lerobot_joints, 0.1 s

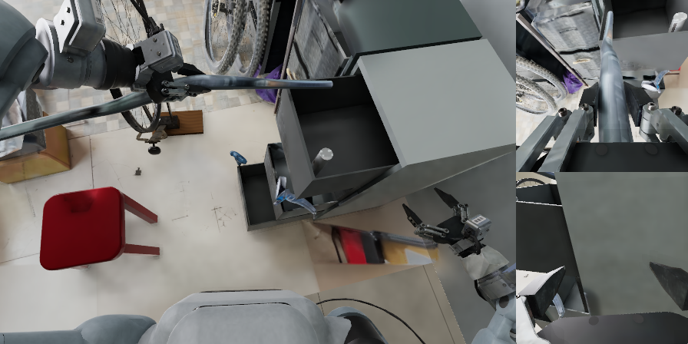R joints -126 53 121 121 65 -35 -56, 301 -448 689, 88 36 -30, 38 -92 1, 101. L joints 73 53 -64 -89 -98 28 57, 479 72 886, 37 -66 -65, -93 -29 -23, 30. Camera 151 4 1300, 33 -7 -94, -3 -100 6
{"right_j1.pos": -125.8, "right_j2.pos": 53.1, "right_j3.pos": 121.1, "right_j4.pos": 120.7, "right_j5.pos": 64.8, "right_j6.pos": -35.2, "right_j7.pos": -55.9, "right_grip.pos": 100, "left_j1.pos": 73.1, "left_j2.pos": 52.6, "left_j3.pos": -64.0, "left_j4.pos": -89.4, "left_j5.pos": -98.3, "left_j6.pos": 28.0, "left_j7.pos": 56.6, "left_grip.pos": 29}

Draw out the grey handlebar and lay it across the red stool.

{"right_j1.pos": -125.8, "right_j2.pos": 53.1, "right_j3.pos": 121.1, "right_j4.pos": 120.7, "right_j5.pos": 64.8, "right_j6.pos": -35.2, "right_j7.pos": -55.9, "right_grip.pos": 100, "left_j1.pos": 64.9, "left_j2.pos": 42.2, "left_j3.pos": -57.8, "left_j4.pos": -95.2, "left_j5.pos": -96.2, "left_j6.pos": 27.7, "left_j7.pos": 57.1, "left_grip.pos": 0}
